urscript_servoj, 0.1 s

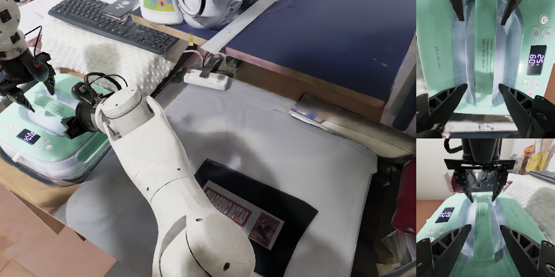R joints -36 -110 19 -47 29 21 31, 368 396 127, -2 88 -47, 100 2 0, 58. L joints 123 31 -86 -82 -34 -4 -57, 358 516 126, -1 0 -100, -99 -11 1, 63. Camera 118 -158 712, 50 33 -80, 55 -84 0
servoj([-0.6238, -1.9139, 0.3260, -0.8256, 0.5066, 0.3676, 0.5369]) # right
rq_move(77) # right
servoj([2.1471, 0.5342, -1.4965, -1.4228, -0.5875, -0.0665, -0.9931]) # left
rq_move(59) # left

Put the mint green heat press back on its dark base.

servoj([-0.6260, -1.8158, 0.3507, -1.0023, 0.5245, 0.4525, 0.5275]) # right
rq_move(31) # right
servoj([2.0480, 0.5514, -1.4628, -1.4384, -0.5964, -0.0676, -1.0496]) # left
rq_move(1) # left
